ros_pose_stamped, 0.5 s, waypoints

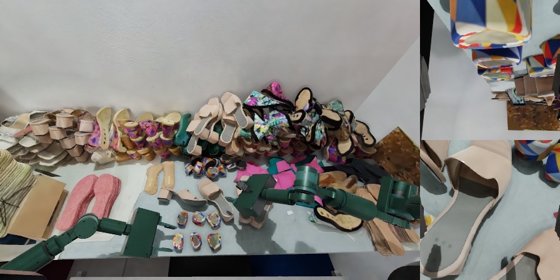R 353 -101 152, 40 52 -76, 81 -59 2, 76. L 196 153 66, -6 -81 -59, 100 -6 -2, 72. Base. Camera 60 -1 836, 64 0 -77, 0 -100 0
right_pose: {position: {x: 0.3527, y: -0.1007, z: 0.1522}, orientation: {x: -0.833, y: -0.429, z: -0.316, w: 0.150}}
right_gripper: {position: 0.0760}
left_pose: {position: {x: 0.1956, y: 0.1532, z: 0.0664}, orientation: {x: 0.647, y: 0.613, z: -0.335, w: 0.305}}
left_gripper: {position: 0.0718}
base: {forward: 0.0000, left: 0.0000, turn_left: 0.000}

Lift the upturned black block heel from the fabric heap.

right_pose: {position: {x: 0.4155, y: -0.1250, z: 0.0995}, orientation: {x: -0.834, y: -0.442, z: -0.285, w: 0.167}}
right_gripper: {position: 0.0761}
left_pose: {position: {x: 0.1956, y: 0.1529, z: 0.0667}, orientation: {x: 0.646, y: 0.614, z: -0.335, w: 0.305}}
left_gripper: {position: 0.0712}
